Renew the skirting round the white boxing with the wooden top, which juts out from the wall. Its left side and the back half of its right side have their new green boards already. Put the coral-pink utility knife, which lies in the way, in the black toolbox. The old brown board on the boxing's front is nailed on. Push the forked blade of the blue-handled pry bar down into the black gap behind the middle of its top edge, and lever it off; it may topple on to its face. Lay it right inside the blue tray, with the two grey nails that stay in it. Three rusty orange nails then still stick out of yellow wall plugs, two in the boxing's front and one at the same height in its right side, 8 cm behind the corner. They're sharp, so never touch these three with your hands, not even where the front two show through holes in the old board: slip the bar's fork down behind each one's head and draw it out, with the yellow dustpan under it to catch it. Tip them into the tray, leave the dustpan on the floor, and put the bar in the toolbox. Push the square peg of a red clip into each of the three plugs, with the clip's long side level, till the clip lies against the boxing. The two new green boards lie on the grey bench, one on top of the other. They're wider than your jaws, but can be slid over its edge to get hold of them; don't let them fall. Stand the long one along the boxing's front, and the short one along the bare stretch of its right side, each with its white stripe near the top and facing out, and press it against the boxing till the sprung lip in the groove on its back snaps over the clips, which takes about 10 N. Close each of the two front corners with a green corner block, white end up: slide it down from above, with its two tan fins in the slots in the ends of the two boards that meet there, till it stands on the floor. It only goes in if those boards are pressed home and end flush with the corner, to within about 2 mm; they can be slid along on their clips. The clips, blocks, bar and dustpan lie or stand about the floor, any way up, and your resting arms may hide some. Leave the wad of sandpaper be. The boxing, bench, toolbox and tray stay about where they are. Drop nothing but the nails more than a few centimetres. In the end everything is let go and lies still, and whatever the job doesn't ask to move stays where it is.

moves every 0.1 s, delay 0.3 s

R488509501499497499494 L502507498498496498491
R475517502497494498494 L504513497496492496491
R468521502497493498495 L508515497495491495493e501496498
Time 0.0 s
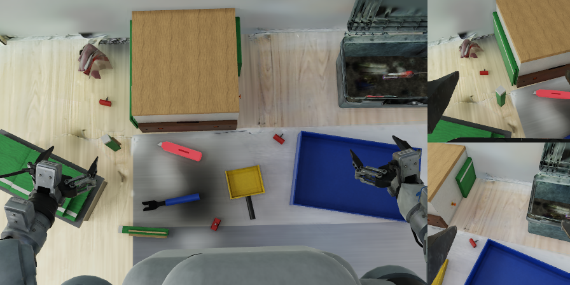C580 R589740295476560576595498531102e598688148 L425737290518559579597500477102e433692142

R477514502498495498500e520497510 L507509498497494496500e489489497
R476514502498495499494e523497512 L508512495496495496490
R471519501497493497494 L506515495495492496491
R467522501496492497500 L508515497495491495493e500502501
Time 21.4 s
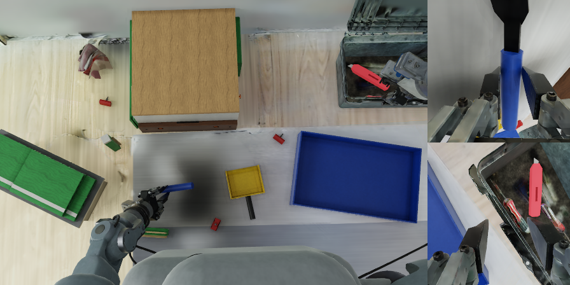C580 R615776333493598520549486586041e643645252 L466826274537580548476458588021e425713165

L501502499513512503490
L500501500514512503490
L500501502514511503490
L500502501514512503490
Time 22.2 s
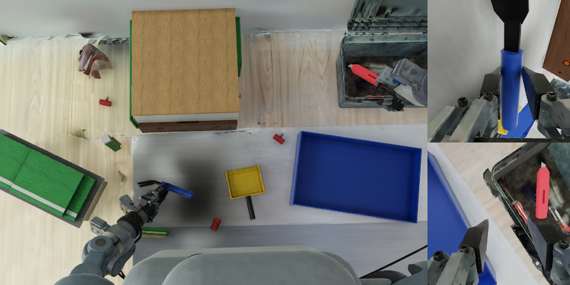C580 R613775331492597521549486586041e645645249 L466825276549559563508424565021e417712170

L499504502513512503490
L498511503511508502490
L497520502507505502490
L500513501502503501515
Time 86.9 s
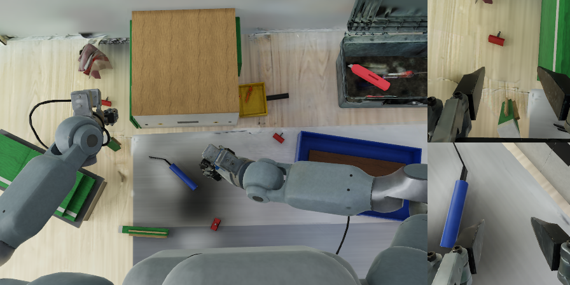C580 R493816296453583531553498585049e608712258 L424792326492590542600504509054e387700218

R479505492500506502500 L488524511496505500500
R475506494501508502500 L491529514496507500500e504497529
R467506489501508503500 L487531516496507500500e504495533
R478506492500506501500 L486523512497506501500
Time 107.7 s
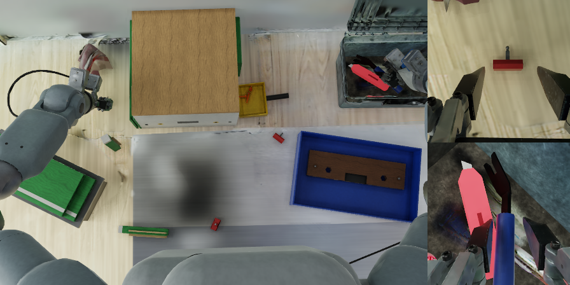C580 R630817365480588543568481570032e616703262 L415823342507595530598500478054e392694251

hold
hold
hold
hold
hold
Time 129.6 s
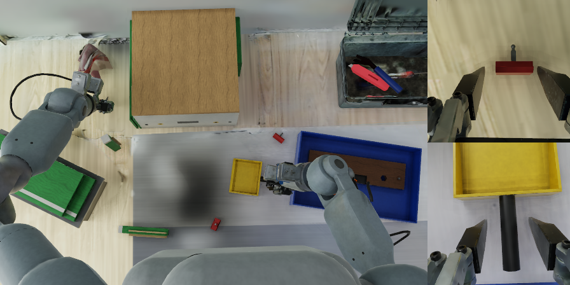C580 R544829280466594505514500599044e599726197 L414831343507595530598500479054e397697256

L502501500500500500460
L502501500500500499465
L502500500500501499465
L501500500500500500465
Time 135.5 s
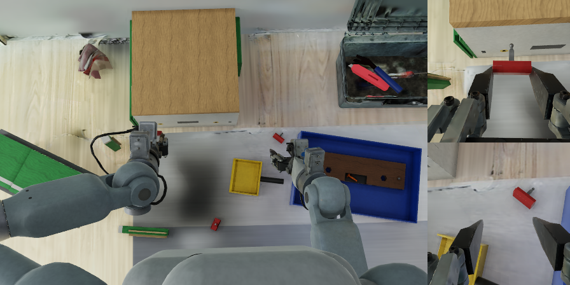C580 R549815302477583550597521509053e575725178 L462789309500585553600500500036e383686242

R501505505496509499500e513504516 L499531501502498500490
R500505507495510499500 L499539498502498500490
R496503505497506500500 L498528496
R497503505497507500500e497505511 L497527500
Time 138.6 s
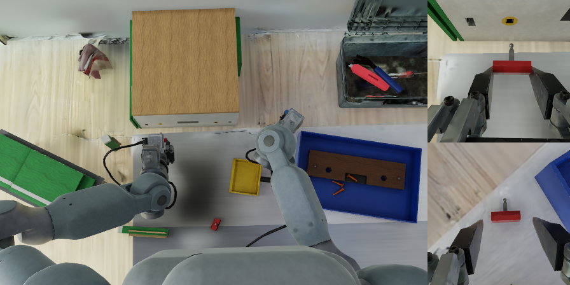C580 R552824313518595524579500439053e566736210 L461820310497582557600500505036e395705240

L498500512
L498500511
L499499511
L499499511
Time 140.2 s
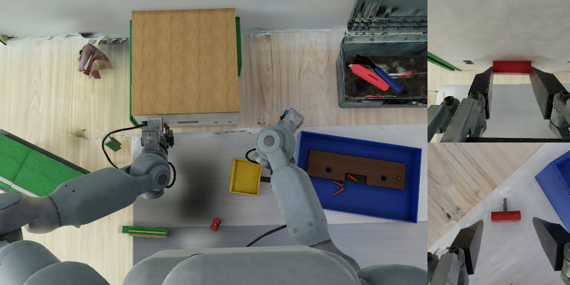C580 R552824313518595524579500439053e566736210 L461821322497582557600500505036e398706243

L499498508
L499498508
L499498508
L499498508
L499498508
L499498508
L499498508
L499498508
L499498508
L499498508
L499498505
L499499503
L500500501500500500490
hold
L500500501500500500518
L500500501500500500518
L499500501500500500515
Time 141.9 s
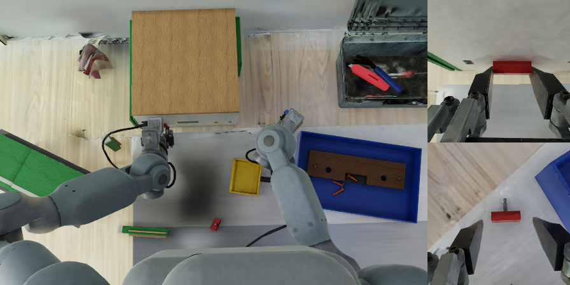C580 R552824313518595524579500439053e566736210 L461821322497582557600500505036e398706243

L499499501500500500505
hold
hold
hold
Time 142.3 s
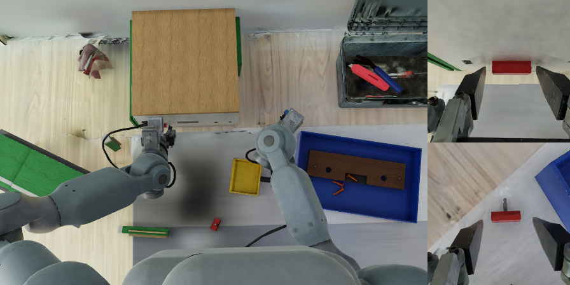C580 R552824313518595524579500439053e566736210 L461821322497582557600500505052e398706243

hold
hold
hold
hold
R500508501
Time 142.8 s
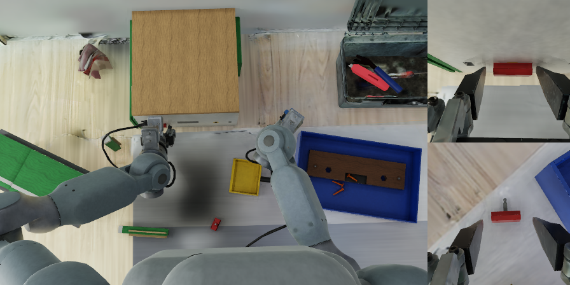C580 R552824313518595524579500439053e567736210 L460821322497582557600500505052e398706243

R500514502500501500500
R499515501e514500512
R499509501e520499512
R503506501
R501507500
R500508500e517498510
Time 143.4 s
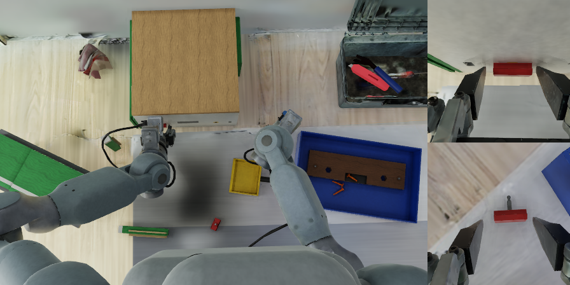C580 R551828313518595524578501438053e569736212 L460821322497582557600500505052e398706243

R501507500e521498513
R504505501
R501504500
R501502500500501500460e508499506
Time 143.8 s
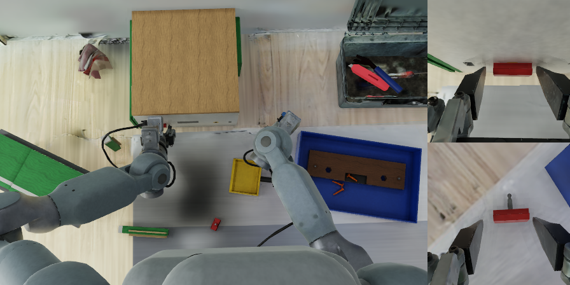C580 R551831313518595524578501438053e574736215 L460821322497582557600500505052e398706243

R501501501500501500460e508499506
R502500501500499500460
R501500500500500500465
R501500500500500500465
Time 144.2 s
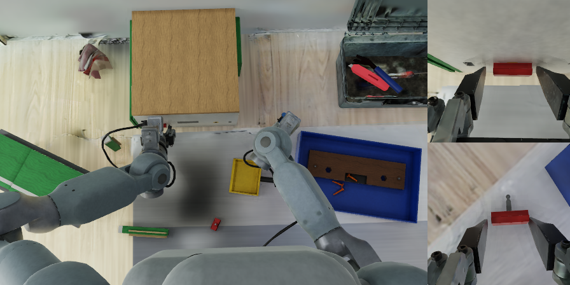C580 R551832313518595524578500438039e577735217 L460821322497582557600500505052e398706243

R501500500500500500465
R500498500
R500496500
R500497500
Re508499504
Re507499504
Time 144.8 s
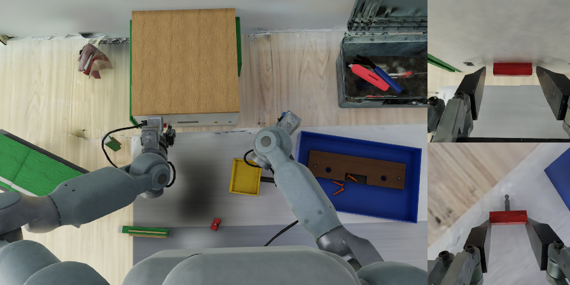C580 R552832313519595524578500438035e578735218 L460821322497582557600500505052e398706243

R501498502
R499498501
R499499501
hold
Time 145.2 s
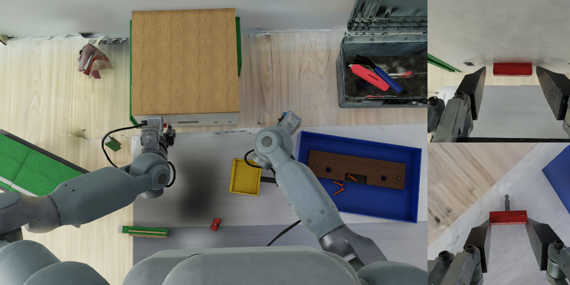C580 R552832313518596523578500438035e580735219 L460821322497582557600500505052e398706243

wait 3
R489490499502495499490 L501498493
R478479498504491499490 L501496486
R479482497503492500490 L502497487
R477491496504491499490e510498501 L502491483
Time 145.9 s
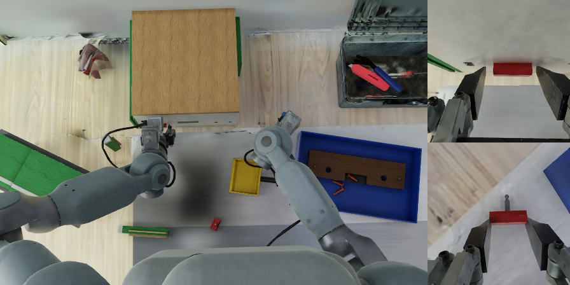C580 R551831313519595524579500439035e580735219 L460821322497582557600501505052e398706243

R472496496505487498490e510498503 L501482478
R472497496504488499490 L503485480
R471496497505488499490 L506494490
R467496496506486498490 L503499498e500502494
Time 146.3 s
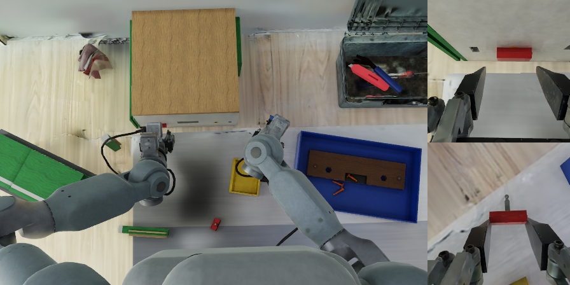C580 R542825312517593532586502450035e582734217 L460817316496582557600501506052e396705241

R472498494504489499490 Le500502495
R472498494504489499490e504499507
R467496496506486498490e504499509
R471497497504488499490
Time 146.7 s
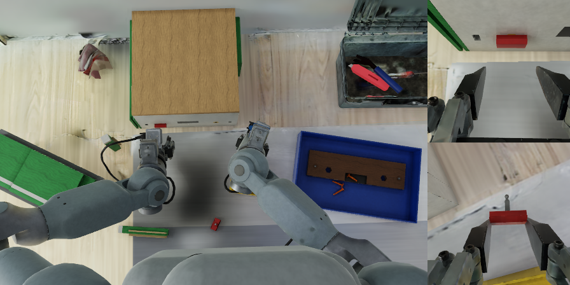C580 R531824311513590541594502466035e583734218 L460815312496582556600501505052e393703239

R474498496504490499490
R474497498505489498490
R473499494503490499490
R483499497502493500490
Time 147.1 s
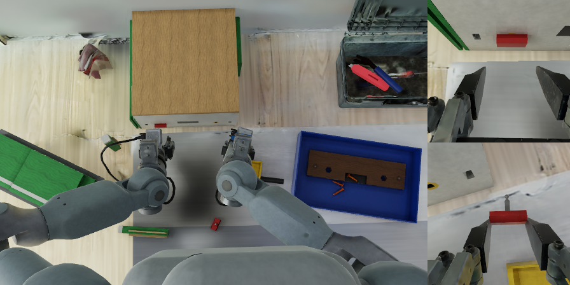C580 R520822310507587549598502482035e584734220 L461815312497582557600501505052e393704238

R486500500502494500490
R488500502502495499490e501499512
R489500502502495499490e501499513
R492500503502496499490
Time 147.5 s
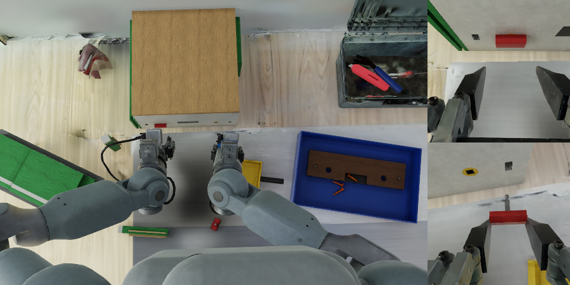C580 R511821309502584554600502494035e583734221 L461815312497582557600501505052e394704238

R494501502501497499490
R494501501501497500490
R492499501501497500490
R493500501501497499490
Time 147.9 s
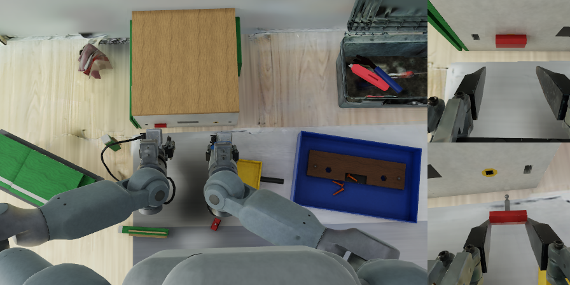C580 R507821310500583556600500500035e583734225 L461815312497582557600501505052e394704238

R493500502501497500490e501499510
R495501500e502499508
R500500501
hold
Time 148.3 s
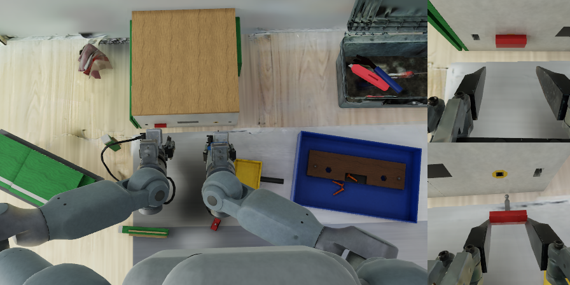C580 R504821310498582557600500504035e583734226 L461815312497582557600501505052e394704238

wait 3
R499500509
R498500517
R499500518
R500500513
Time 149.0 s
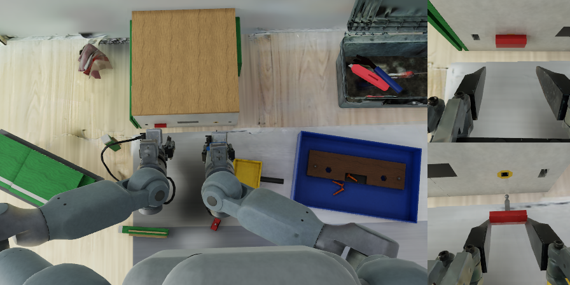C580 R503821311497582557600500505035e583733228 L461815312497582557600501505052e394704238

R500500510
R499500510
R499500511
R500500510e499498513
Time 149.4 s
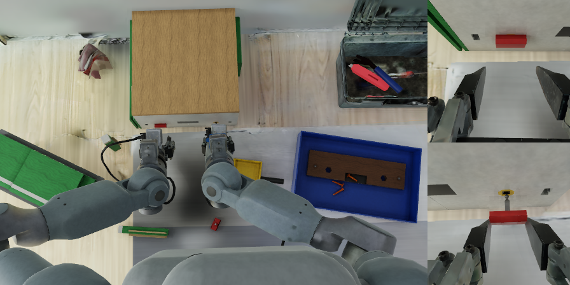C580 R503821316497582557600500506035e582733231 L461815312497582557600501505052e394704238

R500499509e500498513
R500499506
R500499506
R500499508
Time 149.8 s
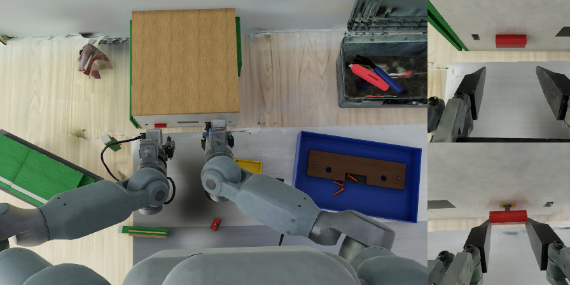C580 R503821320497582557600501505035e581733234 L461815312497582557600501505052e394704238

R500499510
R500499509
R500499508e499498511
R500499508e500498510
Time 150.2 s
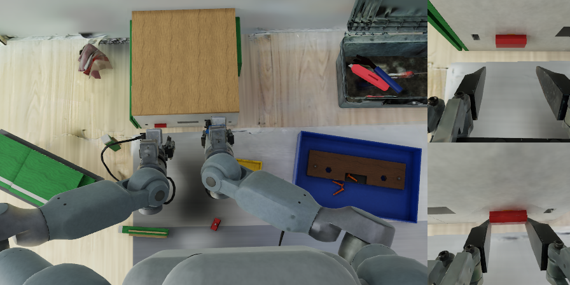C580 R503821321497582557600500506036e581732237 L461815312497582557600501505052e394704238

R500499508
R500499508
R500498508
R500498508
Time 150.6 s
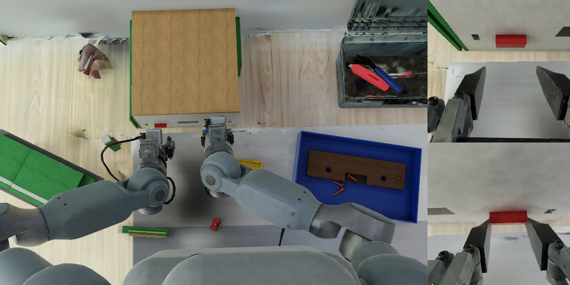C580 R503821321497583556600500506036e582732238 L461815312497582557600501505052e394704238

R500498508
R500498507
R500498507
R500498508
R500498508
R500498507
R500498507
R500498508
R500499505
R499500503
R499500500500500500490
hold
R499500501500500500518
R499500501500500500518
R499500501500500500515
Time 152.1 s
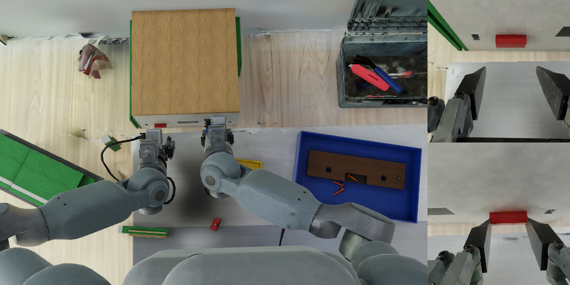C580 R503821321497582556600500506036e582732238 L461815312497582557600501505052e394704238

R499500501500500500506
hold
hold
hold
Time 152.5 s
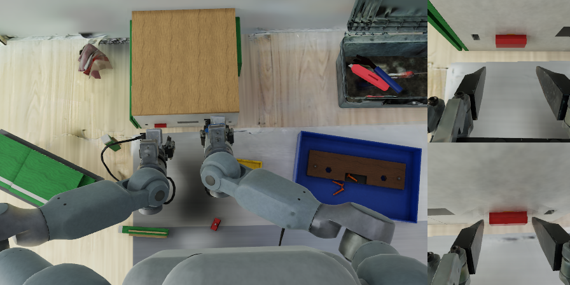C580 R503822321497582556600500506051e582732238 L461815312497582557600501505052e393703238

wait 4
R500497492 L496486497498503500508
R501493484 L491472493496506500508
R501492479 L489463495495506499506
R500495484 L496473497497504499500
R500494480498497499500 L494473498497505499508
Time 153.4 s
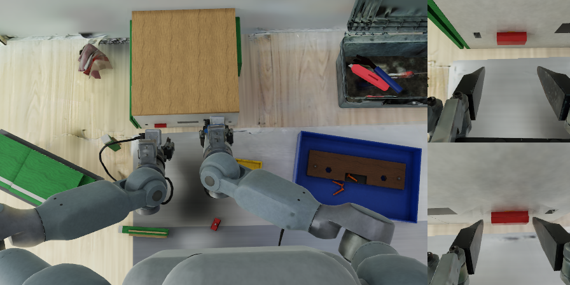C580 R503820320497582557600500506052e582732238 L459812310498584555600501502056e391701238

R502492474496494498500 L489471492495507500508
R501490469496493497500 L482465496496507501506e480469485
R500492479497495498500 L492476497497505499500e488481488
R498498479496494498500 L485482496497504499507
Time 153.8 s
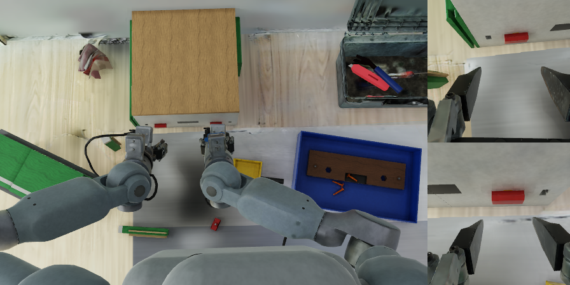C580 R503818313497583555600499508052e585732235 L455801308503587549600500494063e383690235

R502501478495491497500 L476483491495506501506
R502501474494490496500 L468479495496506502505
R501500483496493497500 L481484498497504500500
R500499483496493498495e509494512 L478490497497503501505
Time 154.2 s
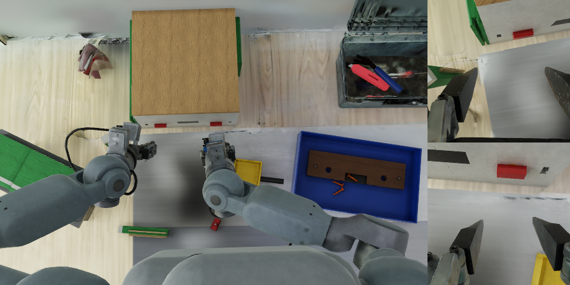C580 R503816304495587550598495518052e589731233 L449792305507590543599500485070e377680231

R502500479495491497495e511493516 L472491495497505501505
R503500478495490495500 L462490495497505502500
R500500484496493497500 L472493497497503502500
R501500483496493497500e506493515 L473494498497503502505
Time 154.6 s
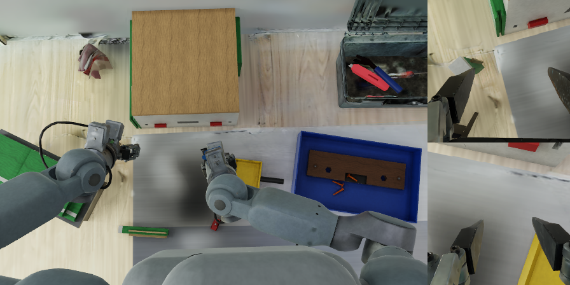C580 R504816296493590542595493530050e593729235 L439787303509592537598499478075e373669226

R503500478495491496500e508491520 L470493497497504501505
R502499477495489496500 L458493497497504502500
R501500484496493497500 L471495498498503502500
R502501484496494497500e503493518 L471495497497502502505
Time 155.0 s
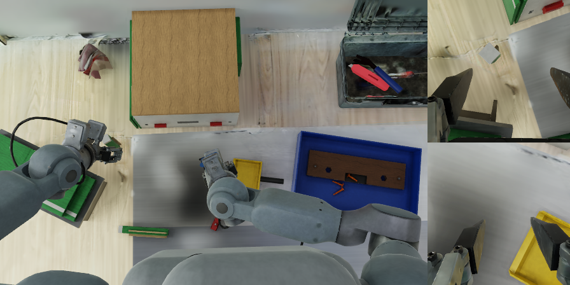C580 R504817288494594535591491541048e595727240 L428784300510594532596499472079e371661221

R502501479495491496500e503490523 L470494495496504501500
R503500478495489496500 L459492497497504502500
R503500484496493497500 L471494498498502502500
R503500483496493497494e500492518 L471495497498502502505
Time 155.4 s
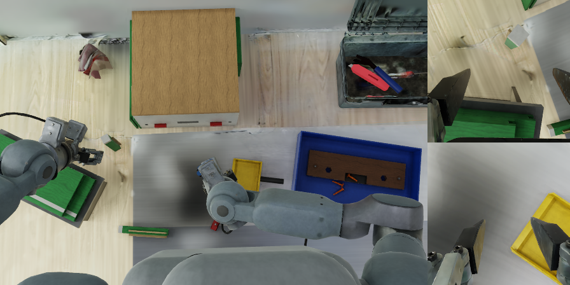C580 R504817280494596527585490552048e596725246 L416782298510596527594499466083e370655217

R502500479495491496494e498490524 L469494495497505501500
R502500478495489496495 L458492496496504502500
R501500484496493497500 L471494498497502502500
R502501477494491496500e493492520 L486497501
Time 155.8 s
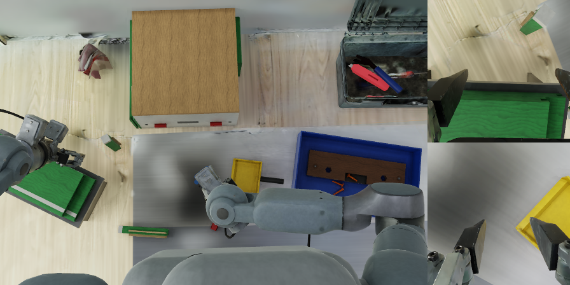C580 R505817272496598519578491562045e596722252 L405780296511597522592499460088e370650214

R502501468492486495500e485484538 L498499500
R502500480496489496500
R503501483496491496500
R504503477494490495500e482487526
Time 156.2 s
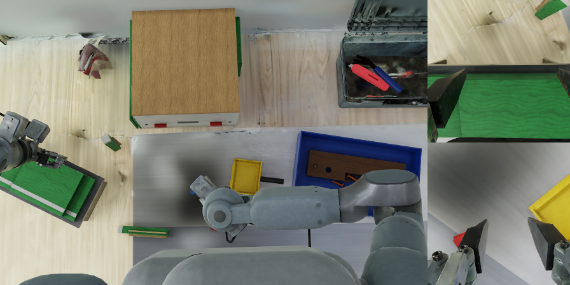C580 R506818262500600510568493573042e594720259 L395779295509598519590499457089e370648213

R503504479495490496500e479485529
R503503490498494498500
R505505492498495497500
R504506489497494497500e484491516
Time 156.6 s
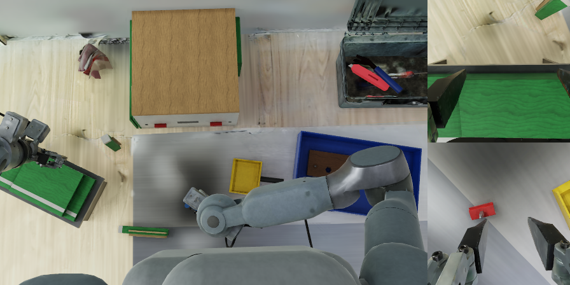C580 R506818253504600502556496582042e587715270 L395779295509598519590499457089e370648213

R502506489497495498500e482487520
R504505495498496498500
R505504495498497498500
R503503494498497498500e484489514
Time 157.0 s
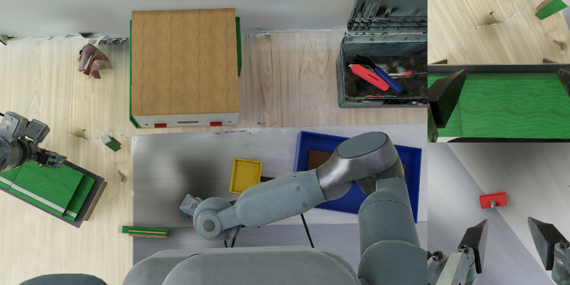C580 R507820248507600498550498587042e582711276 L395779295509598519591500458089e370648212

R502504493498497498500e480486518
R503504498500496498500
R505504496499497498500
R503502496e491493508
